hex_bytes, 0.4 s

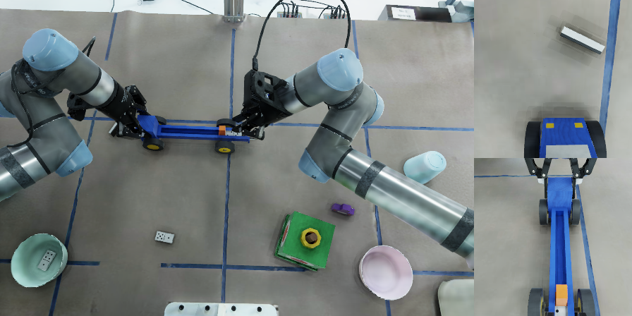R 10 709 354, -62 78 2, 4 0 100, 26. L -228 735 360, 34 94 -3, 3 2 100, 47. Camera 807, 1 94 35, 100 -1 0

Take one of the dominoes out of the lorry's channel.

5407D46227FF94F7FDB69800800800800800800ED8
